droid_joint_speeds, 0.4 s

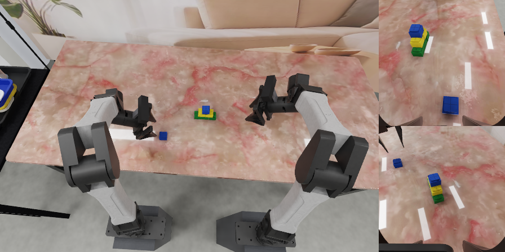R joints -10 113 89 -52 -54 -74, 425 -182 106, 28 77 -58, 94 -33 2, 63. L joints 15 109 75 -58 53 100, 357 203 62, 17 -78 -60, -98 -15 -9, 61. Camera -2 45 787, 46 2 -89, 5 -100 1

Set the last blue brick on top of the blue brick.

[0.00, 0.00, 0.00, -0.01, 0.00, -0.01, 0.15, 0.00, 0.08, -0.02, -0.01, 0.00, 0.06, 0.16]
